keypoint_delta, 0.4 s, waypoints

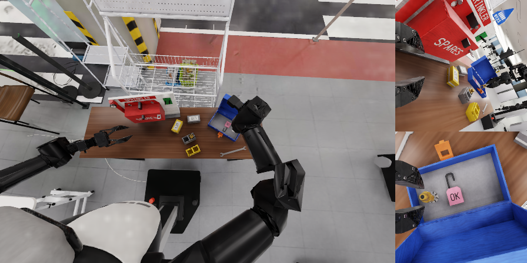R 246 736 222, 0 100 0, 75 0 66, 31. L -398 705 185, 89 26 37, 24 41 -88, 43. Camera 854, 0 97 26, 100 0 0

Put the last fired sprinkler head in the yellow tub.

R499510499524501523478500482 L500500500501502496499498504
